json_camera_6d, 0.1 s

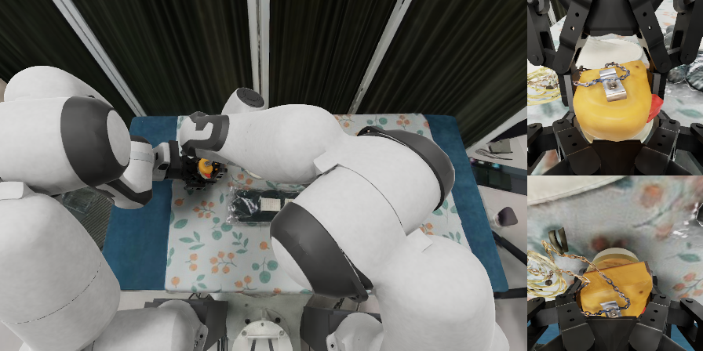R -165 -32 901, -41 45 79, 20 89 -40, 62. L -170 -17 924, 83 6 56, 20 90 -39, 71. Camera 859, 0 -40 -91
{"right": {"position": [-0.165, -0.032, 0.901], "rotation": [0.887, 0.005, 0.461, 0.202, 0.894, -0.399], "gripper": 0.062}, "left": {"position": [-0.170, -0.017, 0.924], "rotation": [0.526, -0.434, -0.731, 0.198, 0.899, -0.391], "gripper": 0.071}}

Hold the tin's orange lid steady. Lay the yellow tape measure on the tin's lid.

{"right": {"position": [-0.164, -0.031, 0.902], "rotation": [0.887, 0.005, 0.461, 0.202, 0.894, -0.399], "gripper": 0.085}, "left": {"position": [-0.170, -0.017, 0.924], "rotation": [0.526, -0.432, -0.732, 0.196, 0.900, -0.390], "gripper": 0.031}}
